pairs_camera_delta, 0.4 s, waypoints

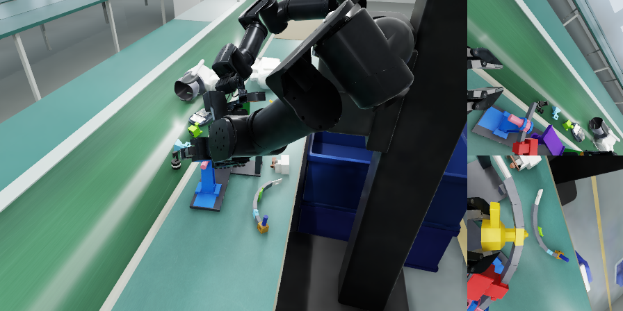R 20 -32 1167, 16 99 3, -68 13 -73, 40. L -115 -2 905, -57 13 81, 81 -4 58, 28. Camera 788, 0 -82 -57

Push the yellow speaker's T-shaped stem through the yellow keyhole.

R: position x=+1 y=+0 z=-1 rotation rx=+9.8 ry=+5.0 rz=-8.3 grip=-12 | L: position x=+0 y=+0 z=+0 rotation rx=-0.1 ry=+0.0 rz=-0.1 grip=-1
